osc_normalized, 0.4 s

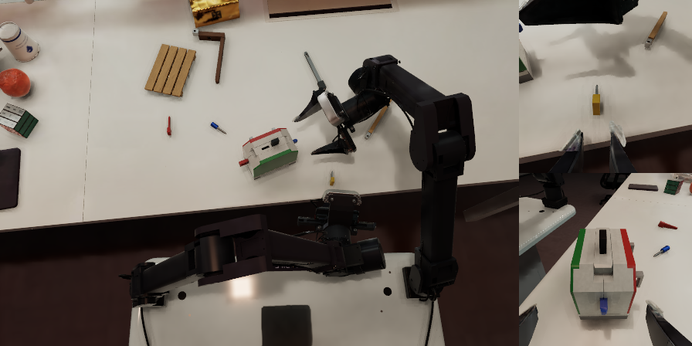R 337 -65 89, -36 88 -32, 93 38 0, 86. L 195 -126 31, 89 -11 -44, -11 -99 1, 23. Camera -36 55 902, 33 0 -95, -3 -100 -1

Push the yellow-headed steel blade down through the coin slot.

[0.000, 0.000, 0.000, 0.000, 0.000, 0.000, -0.99, -0.002, 0.000, -0.004, 0.001, -0.005, 0.002, 0.44]
